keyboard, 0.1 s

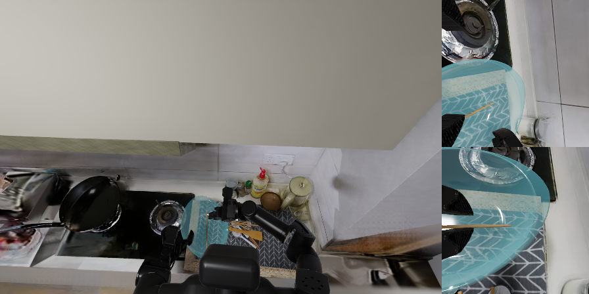R -23 1259 548, -40 89 23, 92 40 3, 17. L -185 1208 462, 14 57 81, 98 3 -19, 105. Camera 1390, 1 76 65, 100 -2 0

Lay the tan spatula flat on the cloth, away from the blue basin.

R> d10 r3 s1 i1 q4 l1
